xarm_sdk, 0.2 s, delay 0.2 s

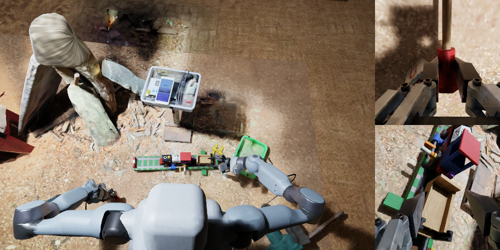R 358 -166 205, 16 77 -62, 76 30 58, 51. L 142 450 79, 1 -19 -98, 65 -74 15, 18. Camera 25 -30 1568, 40 1 -92, 3 -100 0
right.set_servo_cartesian([358.4, -165.8, 205.4, 136.8, -32.4, 138.4])
right.set_gripper_position(430)
left.set_servo_cartesian([141.8, 450.2, 78.8, 171.3, 6.8, 40.3])
left.set_gripper_position(147)

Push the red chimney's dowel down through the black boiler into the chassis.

right.set_servo_cartesian([350.1, -172.1, 219.0, 132.0, -24.1, 143.6])
right.set_gripper_position(422)
left.set_servo_cartesian([161.8, 403.5, 100.5, 166.8, 8.7, 44.2])
left.set_gripper_position(0)
